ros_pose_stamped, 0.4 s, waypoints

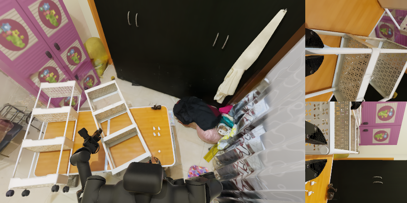R 235 -38 187, 89 46 -2, 46 -89 0, 29. L 463 414 187, 74 5 -67, 41 -82 39, 14. Camera 26 -34 1446, 50 0 -87, 1 -100 0
right_pose: {position: {x: 0.2354, y: -0.0380, z: 0.1868}, orientation: {x: -0.694, y: -0.167, z: -0.681, w: 0.165}}
right_gripper: {position: 0.0292}
left_pose: {position: {x: 0.4626, y: 0.4137, z: 0.1870}, orientation: {x: 0.869, y: 0.283, z: 0.394, w: 0.098}}
left_gripper: {position: 0.0137}

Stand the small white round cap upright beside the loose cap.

right_pose: {position: {x: 0.2489, y: -0.0262, z: 0.1866}, orientation: {x: -0.693, y: -0.167, z: -0.681, w: 0.166}}
right_gripper: {position: 0.0301}
left_gripper: {position: 0.0000}
